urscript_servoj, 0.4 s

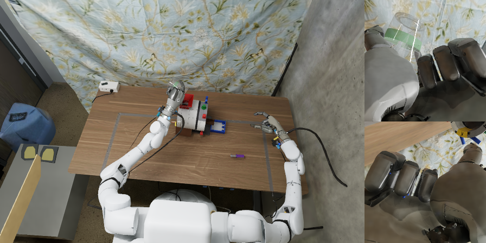R joints -54 -50 8 -80 13 13 28, 620 -392 238, 30 81 -50, -94 35 -1, 68, tips -46 -135 236, -42 -217 236, -9 -152 134, 12 -153 130, 32 -157 124. L joints 18 31 54 -86 112 28 1, 767 91 339, 92 37 -13, 32 -52 79, 71, tips -62 130 229, -63 216 229, -23 155 127, -2 156 126, 18 164 119. Camera -106 5 1329, 54 2 -84, 6 -100 1
servoj([-0.9460, -0.8709, 0.1373, -1.3900, 0.2289, 0.2338, 0.4917]) # right
rq_move(73) # right
set_thumb([-0.046, -0.135, 0.236]) # right
set_index([-0.042, -0.217, 0.236]) # right
set_middle([-0.009, -0.152, 0.134]) # right
set_ring([0.012, -0.153, 0.130]) # right
set_little([0.032, -0.157, 0.124]) # right
servoj([0.3202, 0.5366, 0.9453, -1.4972, 1.9580, 0.4940, 0.0261]) # left
rq_move(66) # left
set_thumb([-0.062, 0.130, 0.229]) # left
set_index([-0.063, 0.216, 0.229]) # left
set_middle([-0.023, 0.155, 0.127]) # left
set_ring([-0.002, 0.156, 0.126]) # left
set_little([0.018, 0.164, 0.119]) # left

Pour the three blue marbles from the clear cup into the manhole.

rq_move(66) # right
set_index([-0.042, -0.216, 0.236]) # right
servoj([0.3212, 0.5371, 0.9416, -1.5031, 1.9362, 0.4883, 0.0234]) # left
rq_move(68) # left
set_index([-0.064, 0.216, 0.229]) # left
set_middle([-0.023, 0.155, 0.128]) # left
